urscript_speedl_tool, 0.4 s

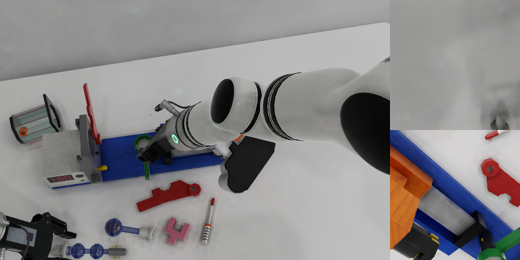R -72 679 325, -40 87 30, -59 0 -81, 44. L -218 740 157, 51 86 -1, 2 0 100, 37. Camera 785, 0 89 46, 100 0 0

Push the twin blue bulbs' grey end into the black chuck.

speedl(in_tool([0.000, 0.000, 0.000, 0.00, 0.00, 0.00]), a=5) # right
rq_move(75) # right
speedl(in_tool([0.006, 0.001, 0.034, 0.00, 0.00, 0.00]), a=5) # left
rq_move(100) # left
